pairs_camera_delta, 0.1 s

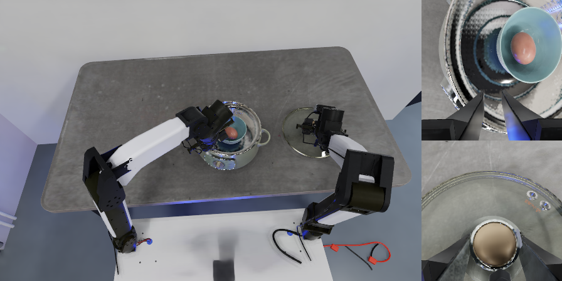R 406 -56 988, 18 -23 96, 97 17 -14, 44. L 16 0 857, 20 15 97, 83 -55 -8, 17. Camera 908, -2 -51 -86

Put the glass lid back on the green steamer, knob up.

R: position x=-13 y=-26 z=-35 rotation rx=+3.1 ry=-0.8 rz=-2.3 grip=-44 | L: position x=+0 y=+8 z=-10 rotation rx=+6.3 ry=-0.7 rz=+3.6
